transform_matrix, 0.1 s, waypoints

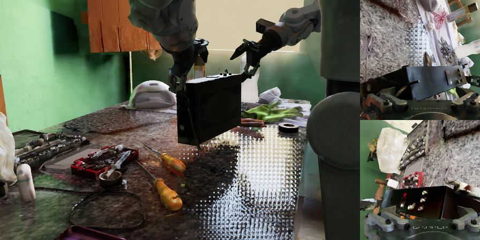R 372 -96 200, 30 81 -51, 23 -58 -78, 102. L 358 103 201, 31 -77 -55, -13 -61 78, 102. Camera -121 749 304, 61 -75 -25, -77 -63 0
right matrix: 0.925 0.231 0.303 0.372 -0.119 -0.578 0.807 -0.096 0.362 -0.782 -0.507 0.200; gripper: 0.102
left matrix: 0.940 -0.134 0.312 0.358 0.170 -0.611 -0.773 0.103 0.295 0.780 -0.552 0.201; gripper: 0.102

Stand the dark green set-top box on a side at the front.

right matrix: 0.927 0.241 0.288 0.354 -0.115 -0.548 0.829 -0.082 0.357 -0.801 -0.480 0.207; gripper: 0.101
left matrix: 0.944 -0.150 0.293 0.341 0.156 -0.581 -0.799 0.092 0.290 0.800 -0.525 0.208
